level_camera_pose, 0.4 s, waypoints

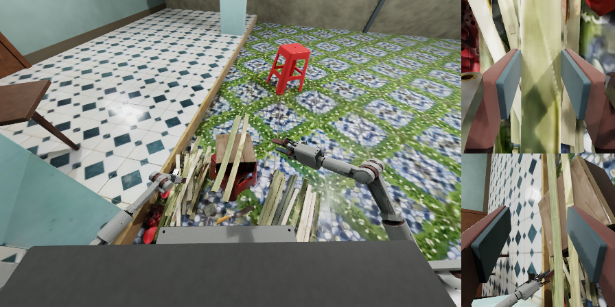R 213 517 454, -55 42 73, 49 86 -12, 45. L -291 881 472, 8 90 43, 98 0 -19, 32. Base. Camera 1093, 1 79 61, 100 -2 0
R553629363445542573549586488045 L427720368508590543598500481032 B500500500

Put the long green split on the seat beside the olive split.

R553629363446542573549586488046 L439688375509590542598500479014
